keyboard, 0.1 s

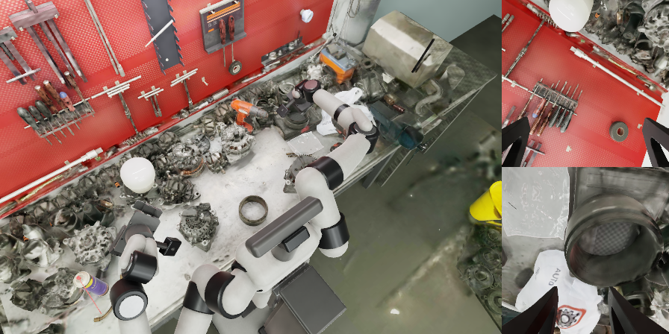R 234 1047 916, 19 97 18, -58 -4 81, 40. L -289 778 301, -47 62 63, -48 42 -77, 89. Camera 1232, 2 86 51, 100 -2 0

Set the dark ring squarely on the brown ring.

R> r1 w1
